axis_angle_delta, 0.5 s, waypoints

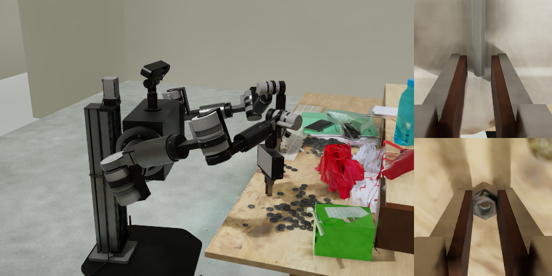R 573 -275 17, 0 0 -100, 40 -92 0, 11. L 606 171 13, 0 0 -100, -21 -98 0, 11. Base. Head -18 22. Camera 570 -1861 802, -13 93 -34, 99 14 0

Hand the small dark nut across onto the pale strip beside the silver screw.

right position: 0.0 -0.1 1.7; gripper: 0.6
left position: 0.0 0.1 1.6; gripper: 1.9
head: 0.1 0.0
